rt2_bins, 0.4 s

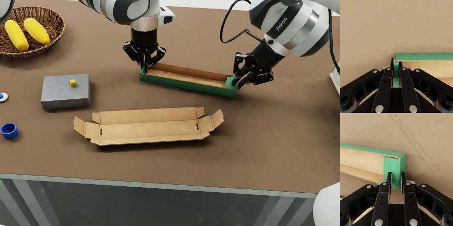R 492 -228 39, 6 44 -90, -14 -89 -44, 19. L 565 56 16, 1 1 -100, -20 -98 -1, 9. Camera -246 -17 721, 66 -1 -75, 3 -100 4

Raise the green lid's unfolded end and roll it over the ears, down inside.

0 128 129 121 79 136 127 202 128 128 128 128 128 128 255
